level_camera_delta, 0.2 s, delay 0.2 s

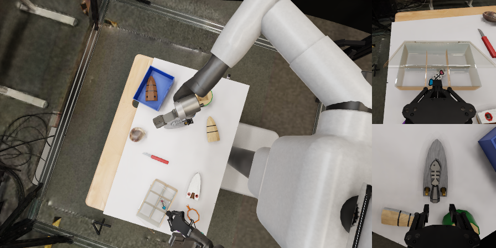R -4 832 87, -2 100 0, -39 -1 92, 40. L -88 846 -348, -76 51 40, 47 0 88, 0. Camera 927, -1 100 6, 100 1 0

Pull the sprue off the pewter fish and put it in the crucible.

R517505498501505497499 L471448520501501501500
